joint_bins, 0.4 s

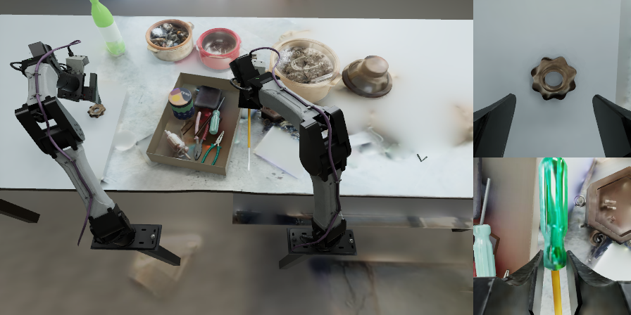R joints 32 118 100 -37 21 31, 454 -78 110, 63 -2 -77, -8 -100 -4, 24. L joints 28 140 131 -57 17 31, 494 541 75, 48 -7 -87, -12 -99 1, 86. Camera -150 -46 845, 46 1 -89, 2 -100 0

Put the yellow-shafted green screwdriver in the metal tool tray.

136 165 184 105 133 136 0 128 128 128 128 128 128 254
